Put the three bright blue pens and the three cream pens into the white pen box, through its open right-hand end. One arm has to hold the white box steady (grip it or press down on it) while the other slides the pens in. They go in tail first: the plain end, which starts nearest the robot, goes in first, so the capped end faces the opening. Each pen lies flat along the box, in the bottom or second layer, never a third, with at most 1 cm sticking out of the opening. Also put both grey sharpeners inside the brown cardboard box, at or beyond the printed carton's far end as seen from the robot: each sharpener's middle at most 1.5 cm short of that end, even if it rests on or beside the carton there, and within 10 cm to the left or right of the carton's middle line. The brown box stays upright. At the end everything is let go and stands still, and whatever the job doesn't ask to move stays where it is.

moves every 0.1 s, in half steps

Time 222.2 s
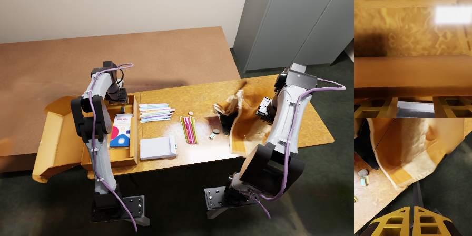C558 R579658344509599513582500443000 L422700401499599517599499510032

L540386460494514499500
L568420446491524498500
L590436445495534497500
L598448453501538496500
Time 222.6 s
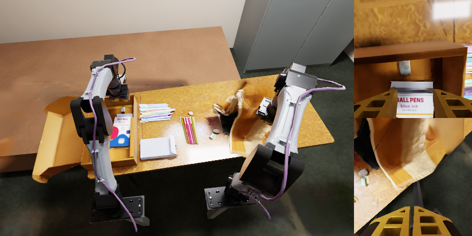C558 R579658344509599513582500443000 L429692397501599514600499501032

L600462453501540496500
L595472456503540495500
L590474463507538494500
L595472468509538494500
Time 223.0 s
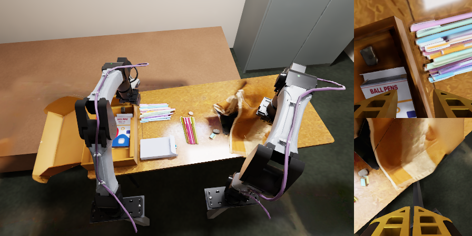C558 R579658344509599513582500443000 L443692390505599510598497482032

L599468475513540493500
L596466478515538493500
L597468476515540493500
L597470476515540493500
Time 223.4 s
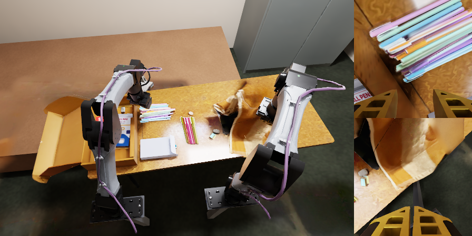C558 R579658344509599513582500443000 L457691386509599510593495463032

L593470477515538493500
L597470474513538493500
L596472472512540491500
L594470472512538491500
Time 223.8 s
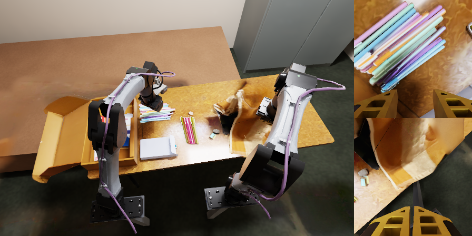C558 R579658344509599513582500443000 L471691383513599510584494446032

L594472470512538491500
L596470470512540491500
L594470470512538491500
L596470470512540489500
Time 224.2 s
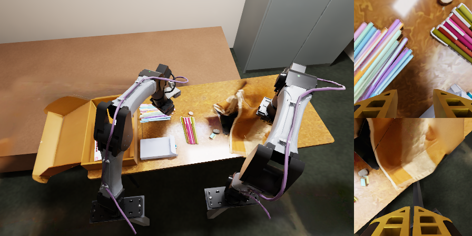C558 R579658344509599513582500443000 L484691379517598509572494431032

L598472472512540489500
L595472474512538489500
L599474477512538489500
L602482479510540490500
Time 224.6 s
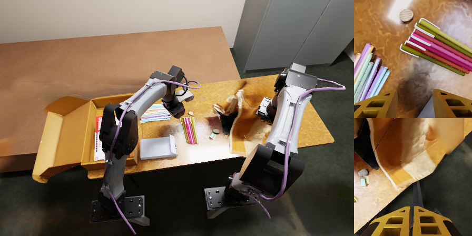C558 R579658344509599513582500443000 L497688375522597510558495419032

L598492478508538490500
L597510474505540493500
L594520470503540493500
L590520473503536493500
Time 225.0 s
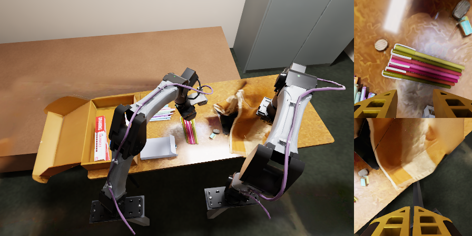C558 R579658344509599513582500443000 L511689372526596507542496409032

L590524471503536493500
L592528473505536493500
L586528474505534493500
L586532474504534491500
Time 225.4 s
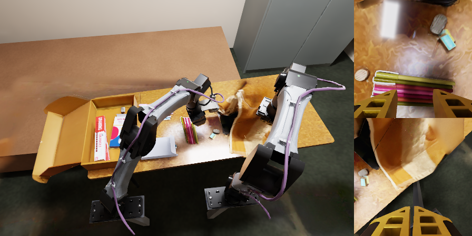C558 R579658344509599513582500443000 L523694368527596504526496404032

L583528477504534491500
L578526480504530491500
L565520481504526491500
L557516481503522493500
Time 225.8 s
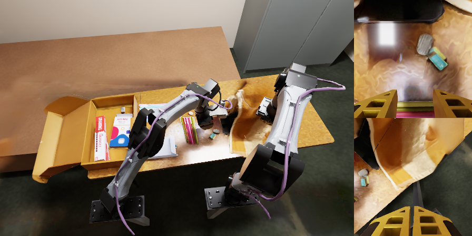C558 R579658344509599513582500443000 L532699366529596501513497401032

L549512483503520493500
L546510485503516493500
L539512481499514496500
L535510482499514496500
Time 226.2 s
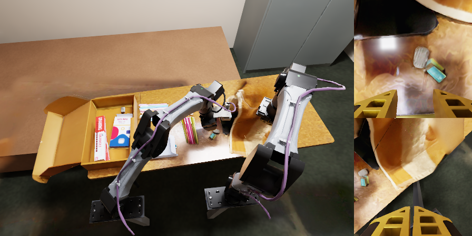C558 R579658344509599513582500443000 L537700365531595501507499400032

L533510482499512496500
L528512477497512497500
L530512477497512497500
L528510479497510497500
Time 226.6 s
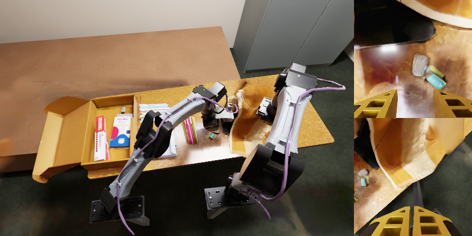C558 R579658344509599513582500443000 L539702365532595501503500400032

L522508481497508497500
L516504482498508498500
L514504482498506498500
L515504484498506498500
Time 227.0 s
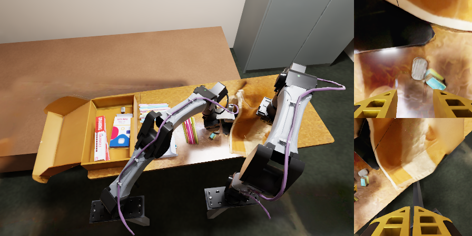C558 R579658344509599513582500443000 L540702365532595501502500400032

L514504482496504499500
L513504485
L508504488
L501502494
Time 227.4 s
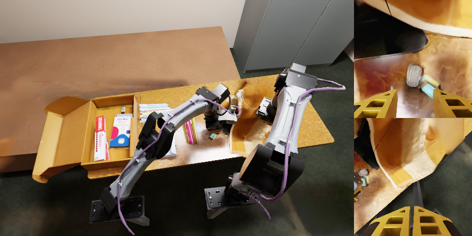C558 R579658344509599513582500443000 L542702363533594499500499400032

hold
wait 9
L504516501500494500500
L515532501500490500500
L521548501500484500500
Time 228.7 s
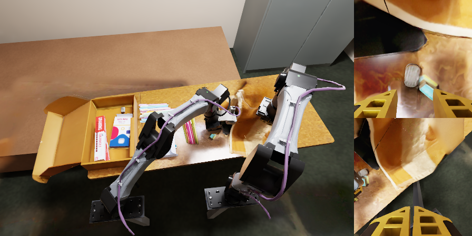C558 R579658344509599513582500443000 L542704362533594498502497400032

L530558504502482500500
L528546504504486499500
L522530507506490499500
L515520511508492498500
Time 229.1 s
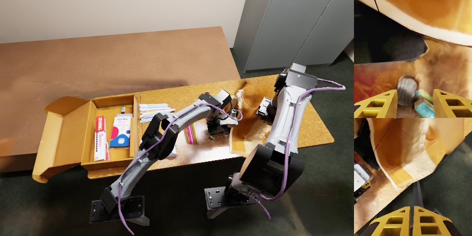C558 R579658344509599513582500443000 L545710361533595498507495400032

L509522514508494498500
L507528511508496500500
L507530511508496500500
L507526511508496500500
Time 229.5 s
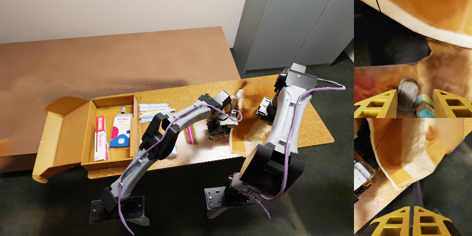C558 R579658344509599513582500443000 L545711362534594499508496400032

L504524509506496501500
L501524506505498503500
L499522504503498505500
L498522502503498505495
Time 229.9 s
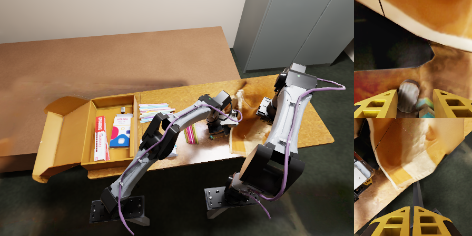C558 R579658344509599513582500443000 L546711362535594500508497400031

L498524502503498505495
L498522502503498505492
L498522498501498504492
L497522497499498504492
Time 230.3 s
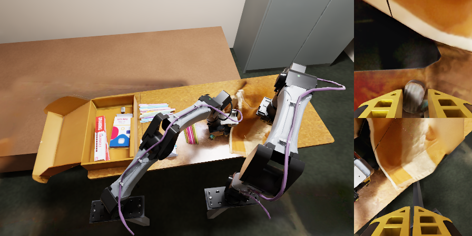C558 R579658344509599513582500443000 L546712364534594503509500400020

L496520493497500503492
L496520491497500505492
L493520489495500505492
L490522490495500505493
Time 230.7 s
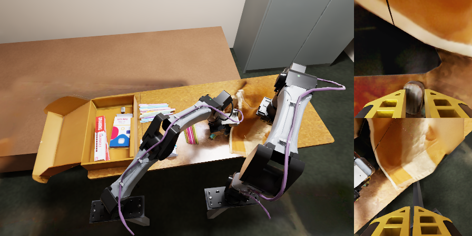C558 R579658344509599513582500443000 L548711364536593504509501400014

L488522491494500508494
L485522489494500508495
L483524489494500508495
L484524491494498508495
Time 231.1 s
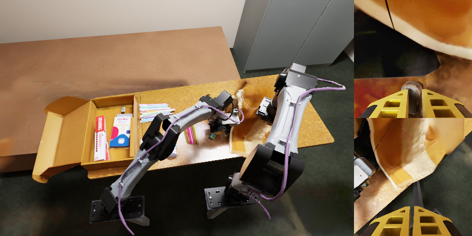C558 R579658344509599513582500443000 L548711364537593505508502400008

L481524490494498508495
L479526490492498508495
L478526493492498510500
L488498503
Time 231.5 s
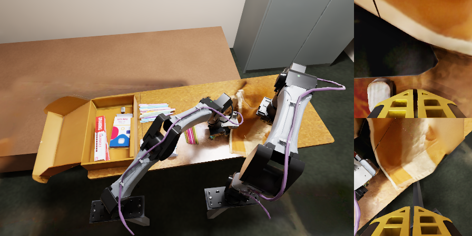C558 R579658344509599513582500443000 L547714362534594502508499400000

L491498504
L493498504
L493482504
L493466504
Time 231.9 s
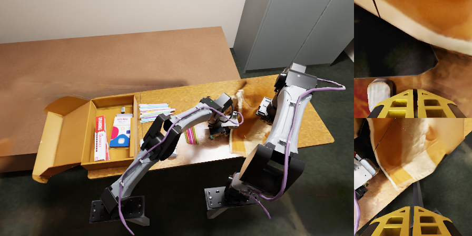C558 R579658344509599513582500443000 L547714362533594502508499400000

L494446501
L494426501
L499428504
L504436507505500493500
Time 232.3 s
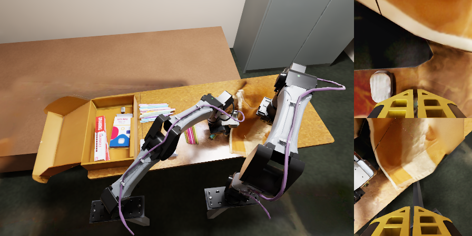C558 R579658344509599513582500443000 L546711362530595500509497400000

L503450505505500493500
L506454507506500492500
L508452508506500490500
L508452508506500490500
L508454508506500490500
L510454506506502490500
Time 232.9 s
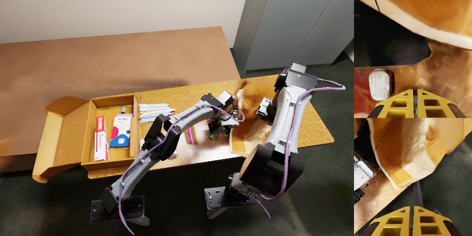C558 R579658344509599513582500443000 L545711361529596499509497400000

L510454506506502490500
L510458506506502492500
L507468505505502493500
L504484501
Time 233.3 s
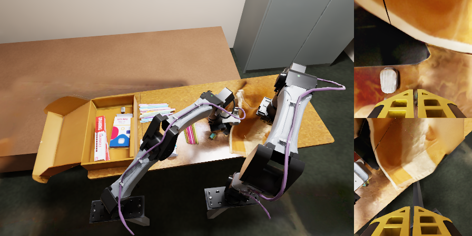C558 R579658344509599513582500443000 L546705362532595502509499400000

hold
L502506500
L502508498
L500508498
L500508498
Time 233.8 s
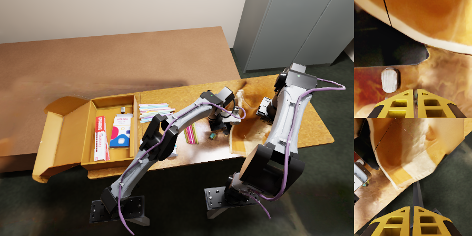C558 R579658344509599513582500443000 L546705362533594502508499400000

L500508498
L500508498
L498508500
L498508500
L498508500
L499512515500494498536
L499516525499490494536
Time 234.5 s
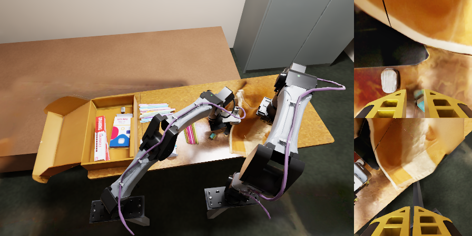C558 R579658344509599513582500443000 L546705362534594502508499400024

L501520533500486492522
L504520528501488494500
L508522525501488494500
L513520522500490492500
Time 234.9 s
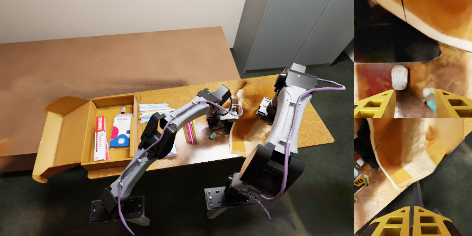C558 R579658344509599513582500443000 L545705366535593503512499401035

L514522524500490492500
L510526526500488492500
L508530527500488492500
L508532527501488494500
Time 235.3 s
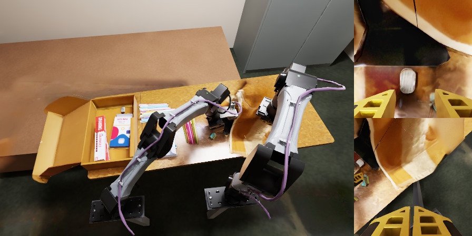C558 R579658344509599513582500443000 L546705368539592505515499401035

L508530519499490496500
L509526514499492496500
L510528510499494496500
L509528510500494498500
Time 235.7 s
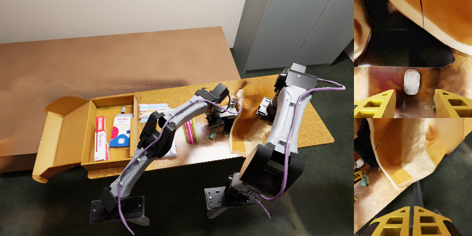C558 R579658344509599513582500443000 L546705370540592506517499401035

L508528508498494498500
L506528507
L506526507
L503520505
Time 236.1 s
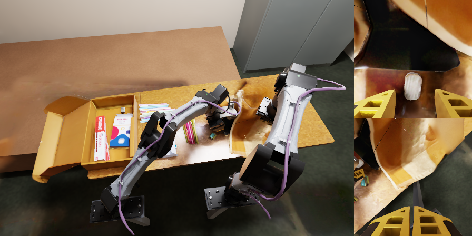C558 R579658344509599513582500443000 L546708370540592506519498402035

L503510503
L503498503
L503494503
L502494502
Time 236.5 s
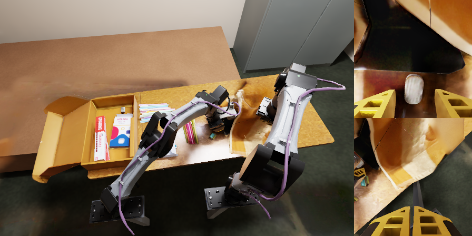C558 R579658344509599513582500443000 L547709370540592506519498402035

L502496502
L502496502
L502494502
L500496500
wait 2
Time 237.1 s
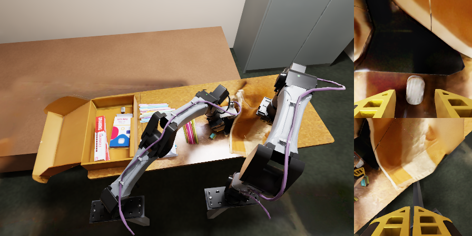C558 R579658344509599513582500443000 L547708371541591507519499402035

hold
L498510498
L498516498
L498524498
L498532498
L497538497
L495542497
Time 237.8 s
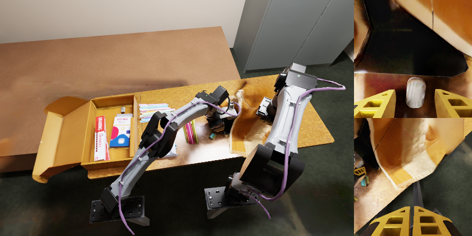C558 R579658344509599513582500443000 L547711371541591507519499402035

L497534497
L497524497
L498516498
L497514497
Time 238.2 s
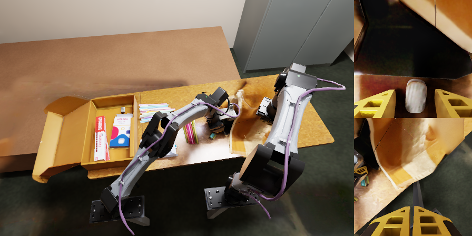C558 R579658344509599513582500443000 L547712371541591507519499402035

L497514497500500502495
L495514497500500502495
L497510497500500502492
L500504500500500500492
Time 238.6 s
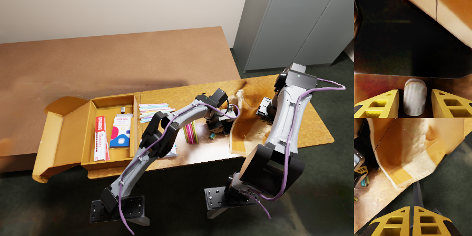C558 R579658344509599513582500443000 L547714371540591506519498402027

L500500500500500500492
L500500500500500500492
L500500498500500500492
L500500500500500500492
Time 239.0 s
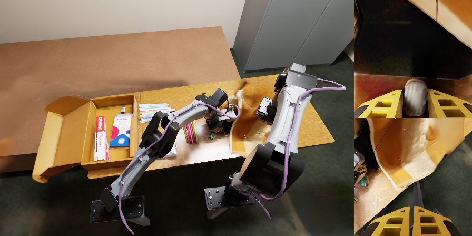C558 R579658344509599513582500443000 L547714371540591507519498402021

L498500498500500500495
L498500498500500502495
L498484498500500502506
L495468497
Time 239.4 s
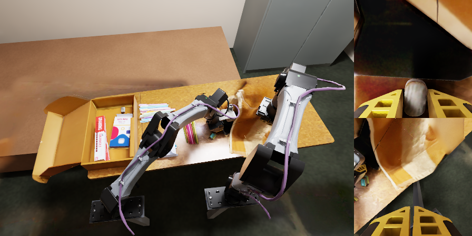C558 R579658344509599513582500443000 L547714371541591507519499402021

L492448494
L490430490
L492430492
L497430495
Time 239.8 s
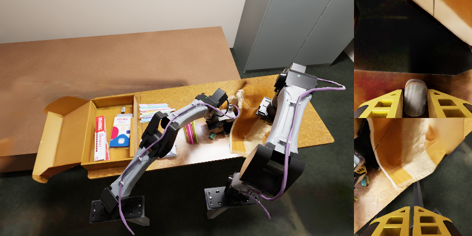C558 R579658344509599513582500443000 L546714370539592505519497402021

L500430498
L500430502505500497500
L503430503505500495500
L505436505507500494500
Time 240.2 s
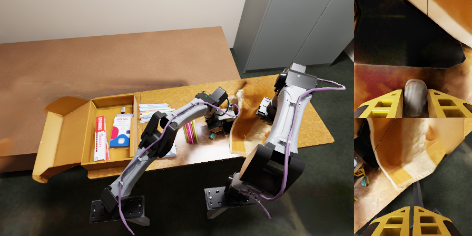C558 R579658344509599513582500443000 L545710369539592504519497402021

L505452505507500494500
L502480502
L498504500
L496518499
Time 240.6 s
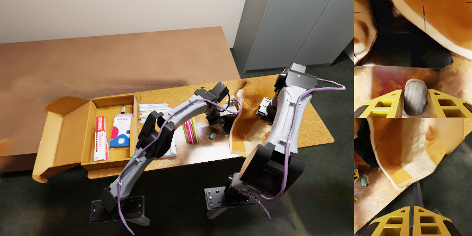C558 R579658344509599513582500443000 L546703370541591507519499402021

L496518501
L498518500
L498518498
L498518498
L498518498
L498518498
L498516498
L500516498
L472504504497492503500
L445492509495482503500
L449484510497484503500
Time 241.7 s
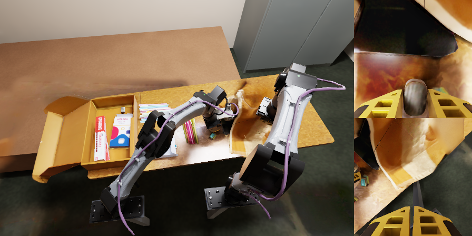C558 R579658344509599513582500443000 L540710367535594503522494403021

L445438529505478495500
L449400538512474489500
L448394532512474489500
L442398536512472489500
